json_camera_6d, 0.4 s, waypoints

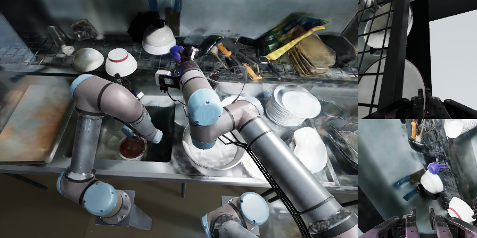R 3 -217 660, -20 -65 74, -45 73 51, 27. L -317 -228 983, -35 -76 -55, -6 60 -79, 8. Camera 1002, -1 -55 -83
{"right": {"position": [0.003, -0.217, 0.660], "rotation": [0.869, 0.230, 0.438, -0.452, 0.729, 0.515], "gripper": 0.027}, "left": {"position": [-0.317, -0.228, 0.983], "rotation": [-0.935, 0.242, 0.260, -0.065, 0.604, -0.795], "gripper": 0.008}}

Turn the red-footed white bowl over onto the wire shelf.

{"right": {"position": [0.003, -0.217, 0.660], "rotation": [0.869, 0.230, 0.438, -0.452, 0.729, 0.514], "gripper": 0.027}, "left": {"position": [-0.317, -0.227, 0.985], "rotation": [-0.934, 0.241, 0.263, -0.066, 0.608, -0.792], "gripper": 0.022}}
